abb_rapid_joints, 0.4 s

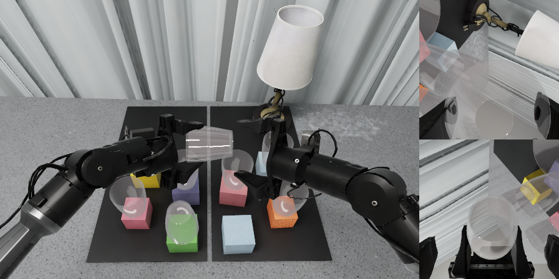R joints 25 70 -75 31 40 82, 291 -58 286, 59 72 -37, -52 -1 -85, 99. L joints -30 79 -77 -36 31 -78, 320 35 266, 62 -69 -38, 53 1 85, 74. Camera -22 4 699, 63 1 -77, 1 -100 0
T_ROB_R: MoveAbsJ [24.7,70.2,-75.3,31.1,40.5,82.2], vmax, fine, tool0;
T_ROB_R: g_MoveTo 98.7;
T_ROB_L: MoveAbsJ [-30.1,79.3,-76.7,-35.7,30.5,-77.9], vmax, fine, tool0;
T_ROB_L: g_MoveTo 74.2;

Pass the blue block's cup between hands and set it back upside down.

T_ROB_R: MoveAbsJ [24.7,69.9,-75.1,31.6,40.6,82.4], vmax, fine, tool0;
T_ROB_R: g_MoveTo 99.8;
T_ROB_L: MoveAbsJ [-30.0,79.4,-77.1,-35.3,31.0,-77.9], vmax, fine, tool0;
T_ROB_L: g_MoveTo 66.8;
